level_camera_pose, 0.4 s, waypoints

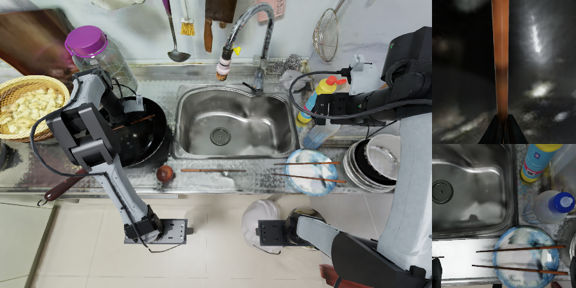R 288 399 268, 1 88 48, 100 1 -3, 98. L -382 660 406, 0 100 -2, 37 -2 -93, 6. Camera 709, -2 91 42, 100 2 0
R572600317501588548600501497098 L404665351500600498537498407006

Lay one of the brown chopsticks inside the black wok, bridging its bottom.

L405666351501600497538497408000
